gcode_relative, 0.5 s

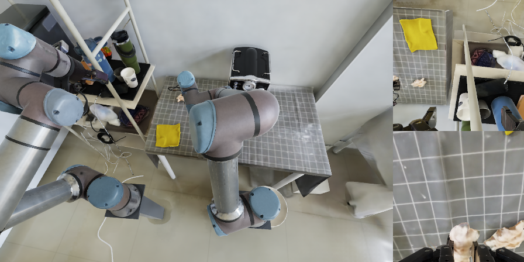R 588 0 85, 39 -7 -92, 19 98 0, 25. L 377 361 434, 49 -1 -87, 1 100 0, 88. Camera -107 -86 930, 49 6 -87, 7 -100 -4

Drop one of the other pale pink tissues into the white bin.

T1 G91 G1 X-99.8 Y-86.3 Z19.8 A2.5 B5.6 C-10.1 S0.0
T2 G91 G1 X0.0 Y0.0 Z0.0 A0.0 B0.0 C0.0 S87.6
